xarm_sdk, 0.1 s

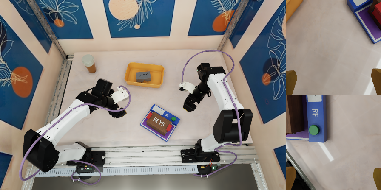R 246 -261 154, -5 27 -96, 79 -57 -20, 92. L 246 117 154, 31 -46 -83, -89 -46 -8, 91. Camera -172 -12 961, 51 0 -86, -2 -100 -2
right.set_servo_cartesian([246.2, -260.7, 154.3, -168.1, -10.4, 52.1])
right.set_gripper_position(840)
left.set_servo_cartesian([246.3, 117.0, 153.7, -174.7, -33.6, -65.6])
left.set_gripper_position(833)

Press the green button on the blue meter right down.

right.set_servo_cartesian([244.4, -262.2, 154.6, -168.1, -9.9, 52.2])
right.set_gripper_position(849)
left.set_servo_cartesian([246.4, 116.9, 153.8, -174.7, -33.6, -65.6])
left.set_gripper_position(835)
